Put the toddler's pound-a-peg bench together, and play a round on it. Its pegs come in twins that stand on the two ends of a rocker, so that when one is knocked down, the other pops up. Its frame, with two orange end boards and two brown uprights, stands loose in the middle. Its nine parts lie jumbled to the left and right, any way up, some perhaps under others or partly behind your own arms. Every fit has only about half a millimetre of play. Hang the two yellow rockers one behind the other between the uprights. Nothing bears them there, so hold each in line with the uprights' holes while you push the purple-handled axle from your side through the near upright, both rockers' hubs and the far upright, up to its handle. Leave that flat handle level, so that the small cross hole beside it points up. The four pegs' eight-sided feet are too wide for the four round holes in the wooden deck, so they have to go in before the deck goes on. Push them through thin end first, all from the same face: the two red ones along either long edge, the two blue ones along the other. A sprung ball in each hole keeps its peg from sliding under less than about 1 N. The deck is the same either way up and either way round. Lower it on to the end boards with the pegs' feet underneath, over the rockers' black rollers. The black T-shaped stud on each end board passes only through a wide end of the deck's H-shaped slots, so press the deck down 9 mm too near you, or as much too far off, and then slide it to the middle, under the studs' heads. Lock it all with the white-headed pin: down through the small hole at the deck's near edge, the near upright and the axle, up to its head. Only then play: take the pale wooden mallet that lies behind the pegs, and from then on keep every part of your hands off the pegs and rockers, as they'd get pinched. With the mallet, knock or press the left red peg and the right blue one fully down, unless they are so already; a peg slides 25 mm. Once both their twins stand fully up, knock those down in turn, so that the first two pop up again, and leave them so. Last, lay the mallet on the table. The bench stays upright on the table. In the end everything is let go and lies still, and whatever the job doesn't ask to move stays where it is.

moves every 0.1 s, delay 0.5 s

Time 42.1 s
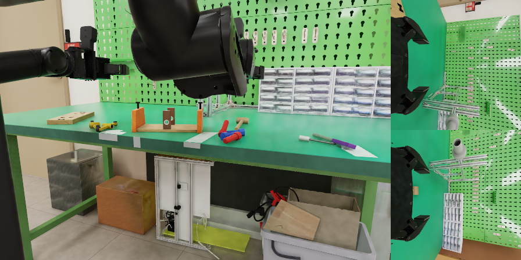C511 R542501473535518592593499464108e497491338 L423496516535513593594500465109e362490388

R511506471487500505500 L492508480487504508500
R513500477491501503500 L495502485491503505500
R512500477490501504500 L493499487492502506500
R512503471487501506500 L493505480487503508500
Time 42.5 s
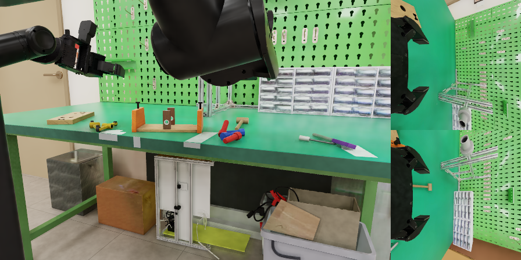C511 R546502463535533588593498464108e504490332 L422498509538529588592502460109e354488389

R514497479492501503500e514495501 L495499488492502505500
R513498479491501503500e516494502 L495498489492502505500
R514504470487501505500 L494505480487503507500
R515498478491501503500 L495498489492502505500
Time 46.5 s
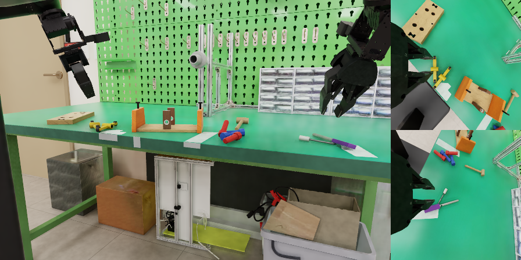C511 R585524410483585549598521497030e553444320 L410517477526592528541515410034e332451430

R503501503 L496502501499519502500
R500499503 L496501503497519501500
L495502504496518501500
L494502505495517501500
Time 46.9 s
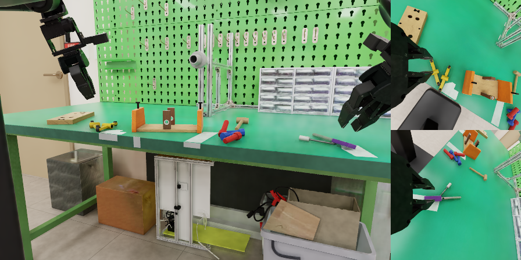C511 R593531409469579552595529513030e552449327 L410517479530592526514523404034e328441432

L496502504494518500500
L496502505494518500500
L495503506495517500500
L497506505495517499500
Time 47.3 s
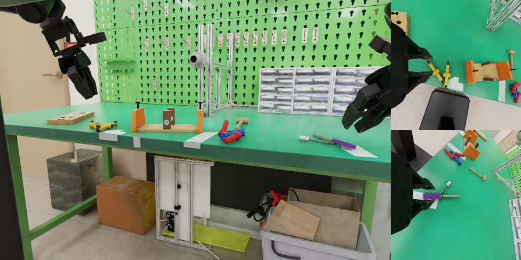C511 R594531409468579553595529514030e552450330 L410518480535593511482518403034e326436431

L497509505494517500500
L497513505494518500500
L498515506495518500500
L497517505494517500500
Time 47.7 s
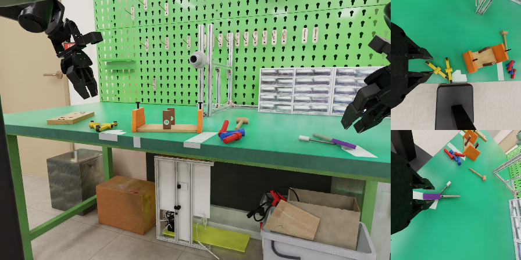C511 R594531409468579553595529514030e552450330 L409518481536593495460511409034e327436433

L498516505494516500500
L498511505497510500500
L498509504498507500500
L498508502497509500500
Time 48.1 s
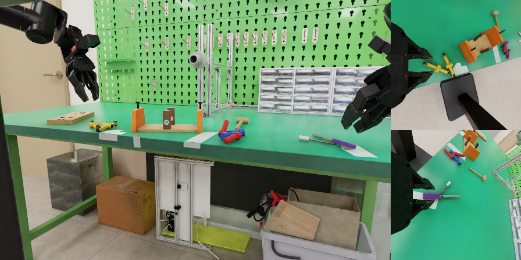C511 R594531409468579553595529514030e552450330 L408522482533592478437505423034e333440436

L499509502497509500500
L499508503498508500500
L498508502497507500500
L498508502497507500500
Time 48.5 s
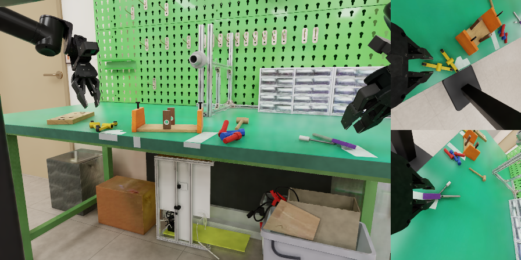C511 R594531409468579553595529514030e552450330 L408527483529590466423501437034e343445441

L499507502498506500500
L499504502499503500500
hold
hold
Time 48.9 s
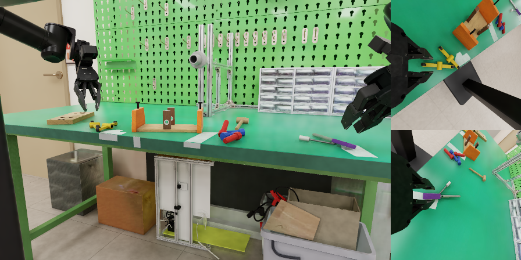C511 R594531409468579553595529514030e552450330 L407530484525588460416499446034e349448443

hold
hold
L501508498
L503514496
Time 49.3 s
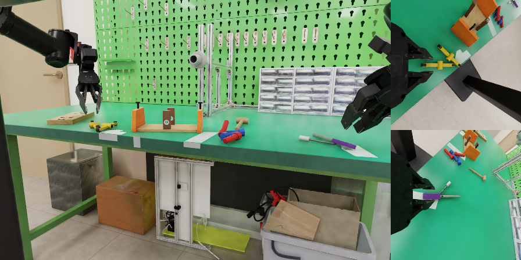C511 R594531409468579553595529514030e552450330 L407532484523587457413499450034e355450445

L503516495
L501513496
L500511497
L500510497
L501509497
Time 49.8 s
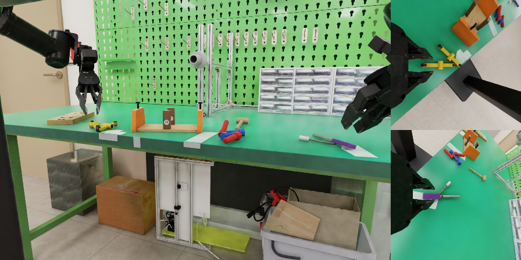C511 R594531409468579553595529514030e552450330 L408534484523588458413499450034e356451445

L501509497
L500509497
L500508497
L500505498
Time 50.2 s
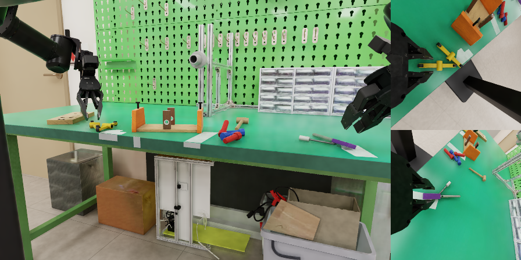C511 R594531409468579553595529514030e552450330 L408539483523588457413499450034e359453445

L500503499
L499502499500500499467
L499501499500500499467
L499501499500500500478
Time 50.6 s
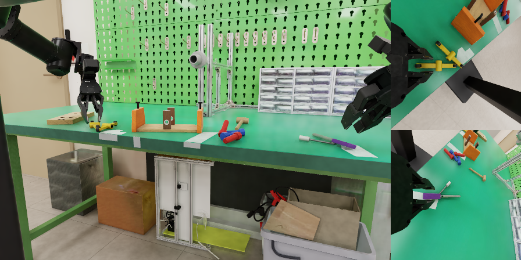C511 R594531409468579553595529514030e552450330 L409541482523588457413499450034e360454444

L498501500500500500488
L499501500500500500488
L499501500500500500488
hold
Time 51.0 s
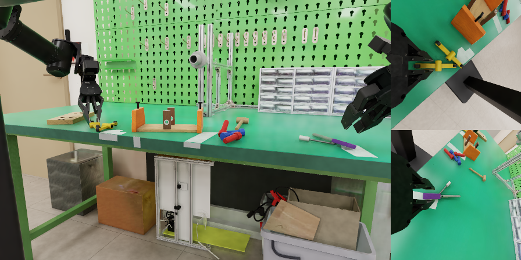C511 R594531409468579553595529514030e552450330 L409542482524587457413499451014e361454444

hold
hold
hold
L501485499
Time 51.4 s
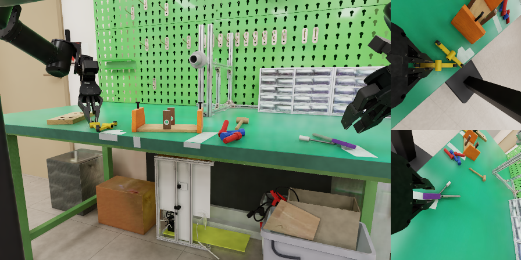C511 R594531409468579553595529514030e552450330 L409542482524587457413499451014e360454444

L502470499500499500490
L512456498501495499490
L523451497501491499490
L531449494501490499490
L533449493501488499490
L539456491502485499490
L544463490502483499490
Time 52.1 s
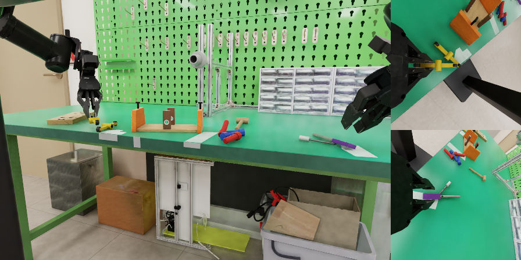C511 R594531409468579553595529514030e552450330 L411531481525587459417498445014e352449443

L542476488501485499490
L539486490501486499490
L531493491500490499490e511509502
L531494491500490499490e514512502
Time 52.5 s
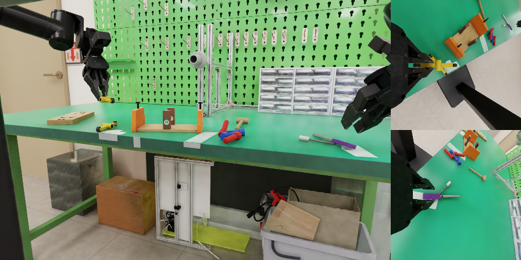C511 R594531409468579553595529514030e552450330 L423516479532588465429498430014e345444443

L534497491500486499490
L531497489500490499490
L531500490500490499490
L533504491500487499490
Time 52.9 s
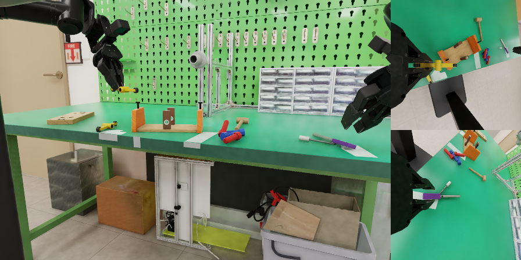C511 R594531409468579553595529514030e552450330 L438510475539588474445499416014e347444444

L531504489500490499490
L528509490500490499490
L526512492500490499490
L524513490498492500490
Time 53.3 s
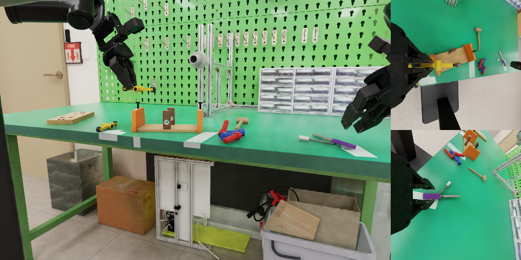C511 R594531409468579553595529514030e552450330 L449511474543589483463500407014e354449445

L519510493499493500490
L512505496499496499490
L509505496499497499490
L509505498500496500490
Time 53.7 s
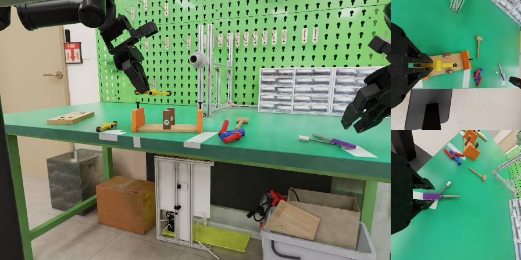C511 R594531409468579553595529514030e552450330 L461515471546589491478501402014e363455444

L510505496
L508503498500498499490
L506503499500497499490
L506503498
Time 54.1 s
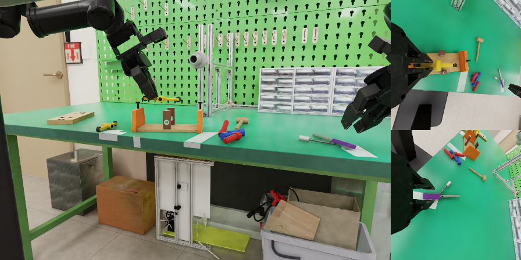C511 R594531409468579553595529514030e552450330 L466519469546589494486501401014e369460442

L507503498499498500490
L506502499500498500490
L504500499
L502499500
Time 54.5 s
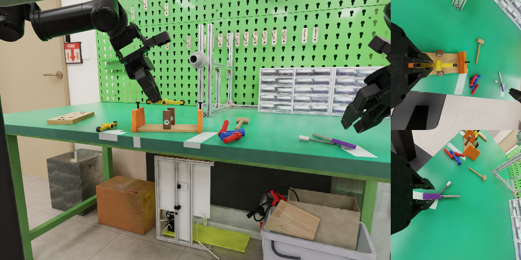C511 R594531409468579553595529514030e552450330 L469521468546589496490501400014e372462441

L501498501
L501498501
L501498501
L501498501
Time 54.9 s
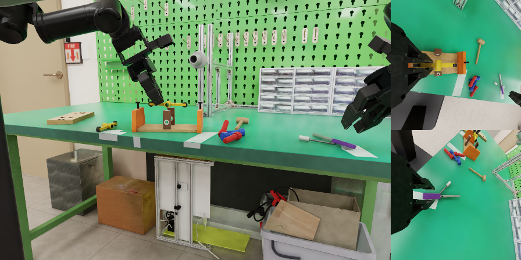C511 R594531409468579553595529514030e552450330 L471523467546589497492500400014e374464440

L501498500
L501498500
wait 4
R498508502500501498504
R497515503500501496500
R493516503500500497500
R494512502500499498500
R496509502
R498508502
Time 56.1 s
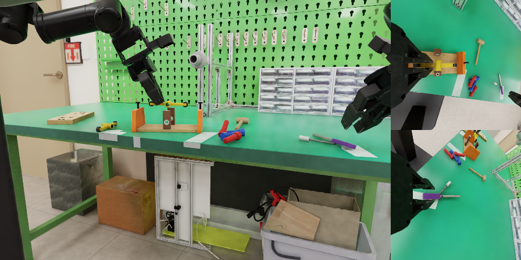C511 R595532410470579553595527513030e552451330 L471522468546589497492501400014e375464440

R498508502
R498507503
R498507502
R498507502500500499500
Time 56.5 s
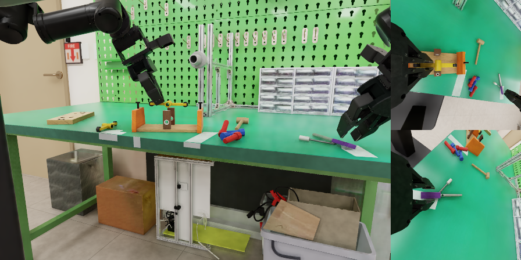C511 R593537411473580553596524513032e551453330 L471522468546589497492501400014e375464440

R499504502
R499502500
R498502500500500500467
R498502499500500500467
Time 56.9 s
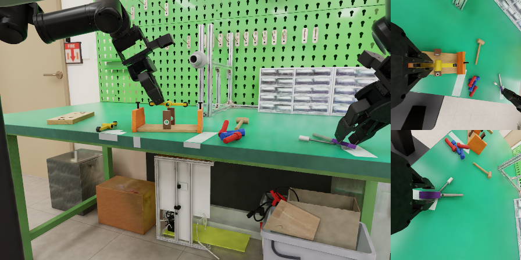C511 R592541411473580553596524513032e550455331 L471522468546589497492501400014e375464440

R498502499500500501478
R498502499500500501479
R498502499500500500479
R499502499
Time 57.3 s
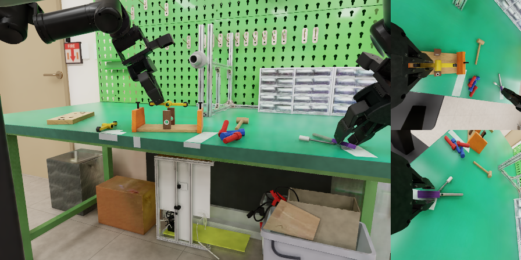C511 R593541412474581553597523513022e550455332 L471522468546589497492501400014e375464440

R499502499
R499501499
R499502499
R499501499
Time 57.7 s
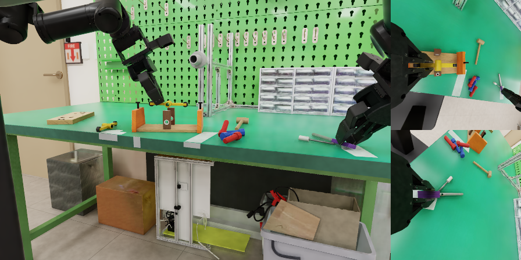C511 R593541412474580554596523513022e549455332 L471522468546589497492501400014e375464440

R499501499
R499501499
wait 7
R497487499
R496472499
R484464501500501498490
R470466502501502497490
R462475498500500497490
R466481496499500497490
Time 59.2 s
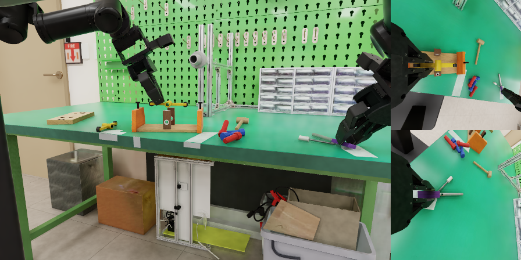C511 R591540412473580553596524513022e550453329 L471522468546589497492501400014e375464440

R468482497
R481488498
R481490499500500497490
R473488501500502497490
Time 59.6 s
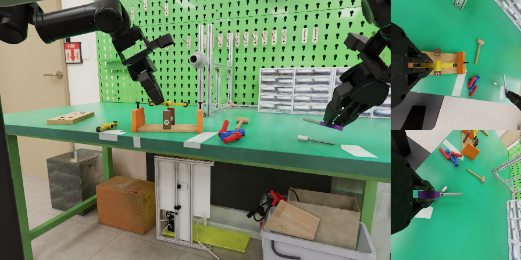C511 R581528413477580555597521510022e552446319 L471522468546589497492501400014e375464440

R466485501500501497490
R479491499
R477494499e499495494
R471494501500501498490e498499493
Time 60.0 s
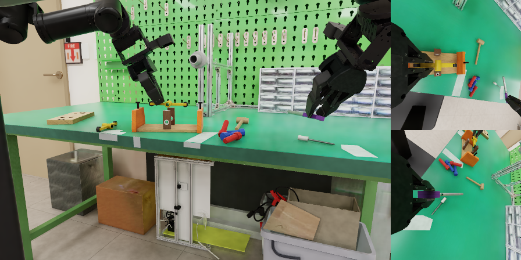C511 R571523413480581555598519508022e553438313 L471522468546589497492501400014e375464440

R463492503501501498490
R476495501
R476497501501500499490
R471497503501502498490
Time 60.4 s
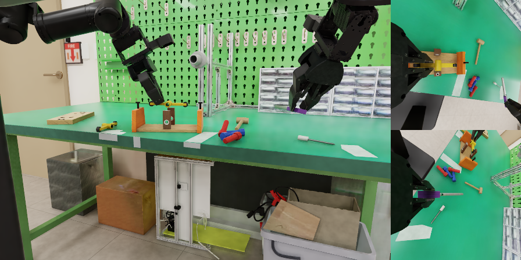C511 R560520412483582555598516506022e554432310 L471522468546589497492501400014e375464440

R461497503501501498490
R475496503
R475495503501500499490
R471496504
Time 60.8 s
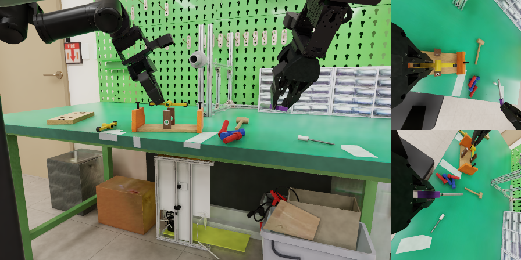C511 R550518413487582555599513504022e553433307 L471522468546589497492501400014e375464440

R461497504501501499490
R477496505e495516501
R475495505502500499490
R471495505501501497490
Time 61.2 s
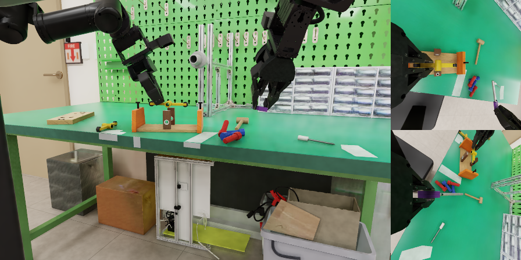C511 R538518413490582556599510502022e551437307 L471522468546589497492501400014e375464440

R460496504501501499490
R476495506
R476497505502500499490
R472499504501501497490
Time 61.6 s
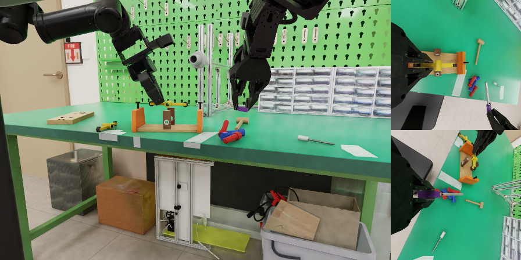C511 R527519413494583556600508500022e549444307 L471522468546589497492501400014e375464440

R460499504501501499490
R475497505
R475500504502500500490
R472503504501501497490
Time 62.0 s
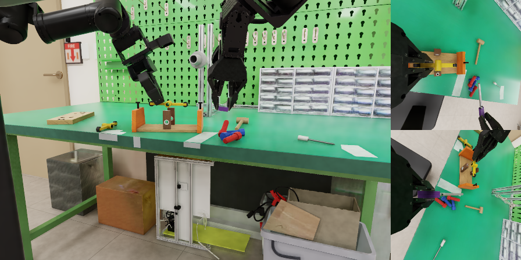C511 R516519414497583556600505498022e546452309 L471522468546589497492501400014e375464440

R461505503501501499490
R475501505
R476503503501501499490
R474506504501502497490
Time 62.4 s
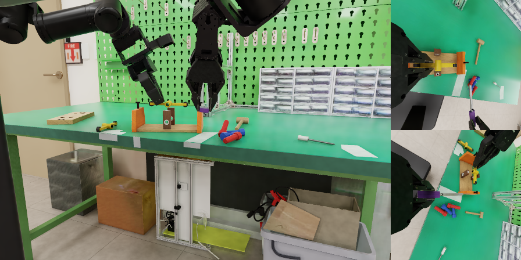C511 R505520414500582557600503496022e540462312 L471522468546589497492501400014e375464440

R462509503501501499490
R478506502
R479507502
R481509504500501498490
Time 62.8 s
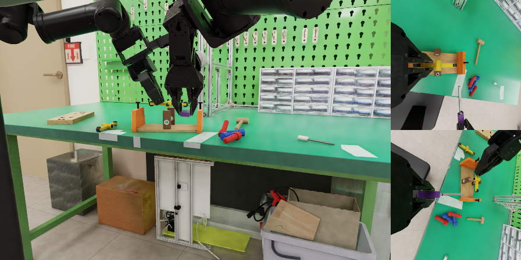C511 R494522415504582557600500494022e533471314 L471522468546589497492501400014e375464440

R476509503
R481507503500501499490
R490504502
R496506504
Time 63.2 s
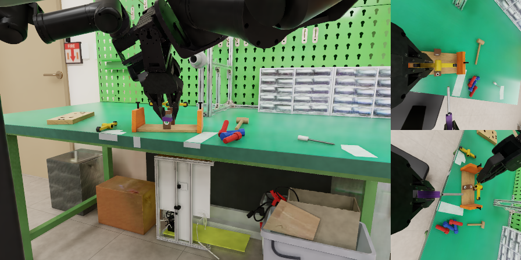C511 R483526415505582558600498493022e524479317 L471522468546589497492501400014e375464440

R501508506
R501507506
R501505506
R502505506
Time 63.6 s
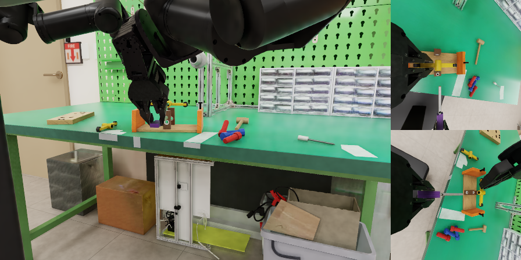C511 R474529415507582557600497492022e518483319 L471522468546589497492501400014e375464440

R502506506
R502506505
R502503504
R503500503
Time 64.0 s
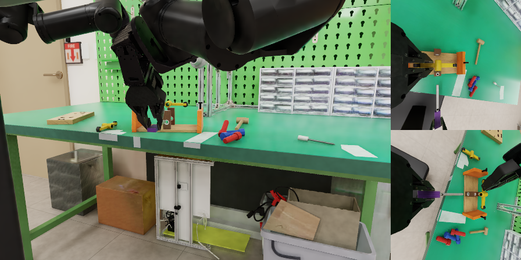C511 R474532417507582557600497492022e517484320 L471522468546589497492501400014e375464440

R503499503
R503499503
R503499503
R503499503
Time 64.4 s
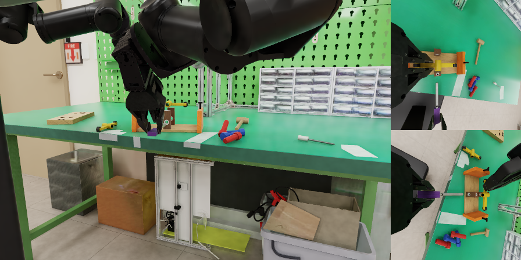C511 R473535418507582557600497492022e517484320 L471522468546589497492501400014e375464440

R502499502
R502499501
hold
hold
hold
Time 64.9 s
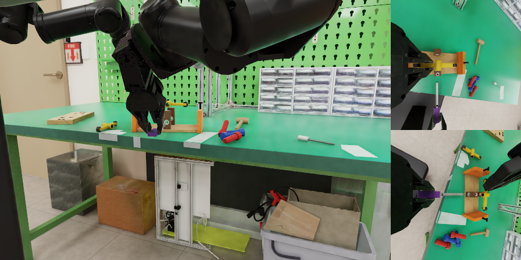C511 R474535418507582557600497492022e517484321 L471522468546589497492501400014e375464440

hold
R500500506 L500511499501500499490
R501500511500500498490 L499520499502499498490
R500501510 L497521498
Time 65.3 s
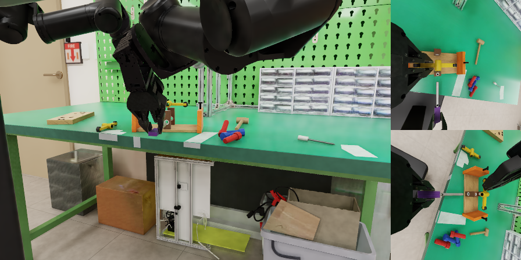C511 R474535419507582557600497492022e516484321 L471522468546589497492501400014e374464440

R498501507 L496518499
R499501506500499499490 L498516500
R499501505 L498515499
R498501505 L499513498
R498501503499499499490 L499511499
R499500502 L499510498
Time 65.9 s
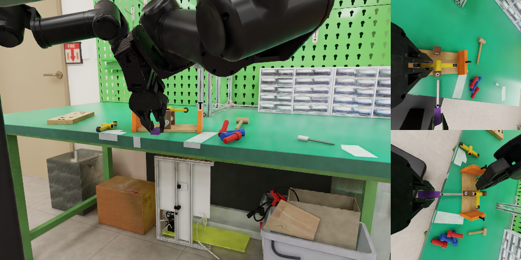C511 R475535422509581557599495491022e516485324 L471528468548587499493503400014e373467438

L499509498
L499509497
R498501499 L498509497
R498501499 L498506498
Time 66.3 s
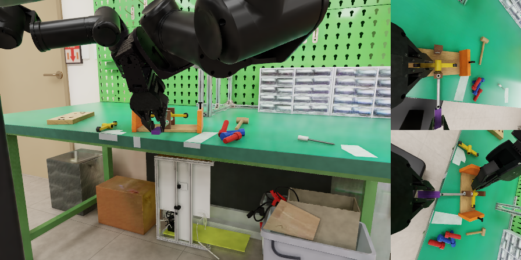C511 R475535424510581557599494492022e515486326 L471532467548588499493502400014e373468436

L499503499
L499502500
L499502500
L499502500
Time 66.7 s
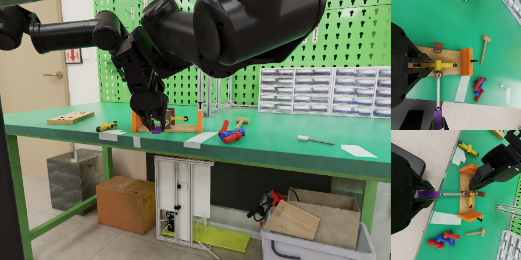C511 R475535425510581557599493492022e515486327 L471535466548588499493502400014e373469436

L499502500
L499502500
hold
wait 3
R500500502
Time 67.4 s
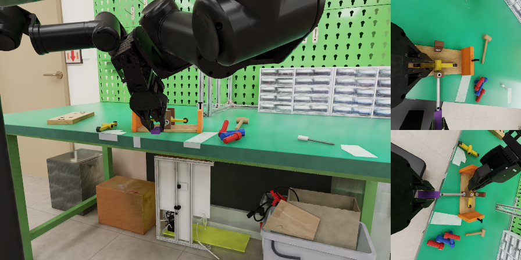C511 R474535425510582557599493492022e515486327 L471536466548588499493502400014e373469435

R501500505 L500500500500501500490
R501500507
R501499508
R501499508
R501499508
R501498507
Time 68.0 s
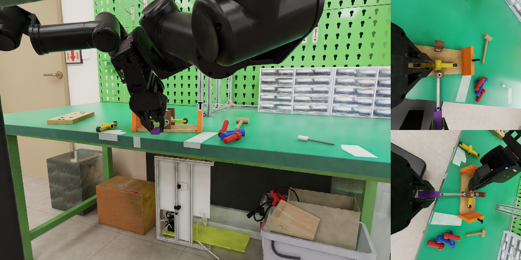C511 R474535425510582557599493493022e514486328 L471536466548588499493502400014e373469435

R502497505
R502497504 L501500498
R502497504 L501500498
R502497504 L501500498
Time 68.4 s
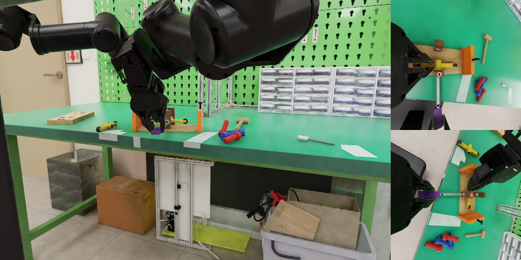C511 R474536427510582556600493493022e514486329 L471536467548588499493503400014e373469435

R502497504 L501500498
R502497504 L500500498
R502497504 L500500498
R502497504 L501500498
R502497504 L501500498
R502497504
R502497504
R502497504
R501497500 L500500500499501500490
R500497497499501501490 L500500501499501501490
R500497497
R501498500 L500501503
R500499500499500500490 L500501503
R500499503 L499500503
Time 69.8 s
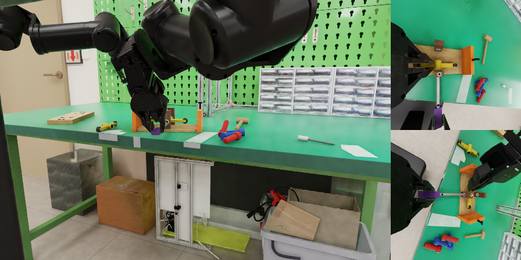C511 R474536427509582556600493493022e514487330 L471536467548588498492502400014e373469436

R501499507 L499500503
R502499508 L499500503
R502498510 L499500502
R502497509
